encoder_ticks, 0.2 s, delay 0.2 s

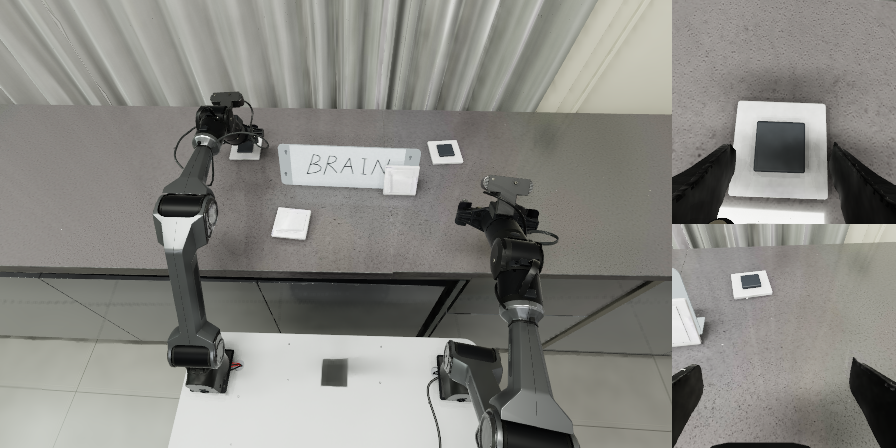R joints -7 48 -41 -1 29 1, 275 -318 165, 83 -15 -53, -16 -99 4, 97. L joints 1 125 -116 1 50 -5, 571 273 58, 56 2 -83, 3 -100 0, 65. Camera -176 -23 785, 54 3 -84, 3 -100 -1
1964,2598,1581,2039,2373,2057,97,2062,3465,728,2056,2622,1996,65

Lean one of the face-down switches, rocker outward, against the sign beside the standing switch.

1964,2598,1581,2040,2373,2056,97,2065,3505,748,2057,2561,1998,66
